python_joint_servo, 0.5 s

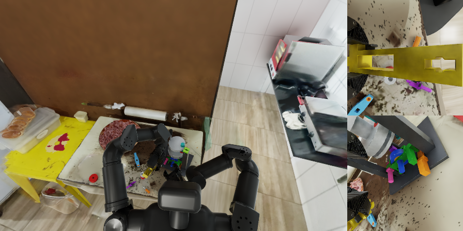R joints -97 -25 109 -138 62 -11 84, 354 49 186, 70 25 -68, -56 77 -30, 53. L joints 60 164 39 -84 -2 -58 -54, 389 169 128, -14 28 -95, 38 90 21, 43. Camera -121 26 1207, 68 1 -73, 4 -100 2
right.servo_j([-1.685, -0.442, 1.898, -2.401, 1.075, -0.190, 1.462])
right.gripper.move(0.053)
left.servo_j([1.053, 2.867, 0.684, -1.459, -0.044, -1.014, -0.945])
left.gripper.move(0.043)

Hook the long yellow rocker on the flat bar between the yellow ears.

right.servo_j([-1.675, -0.331, 1.961, -2.378, 1.225, -0.227, 1.492])
left.servo_j([1.078, 2.847, 0.719, -1.445, -0.037, -1.026, -0.990])
left.gripper.move(0.000)
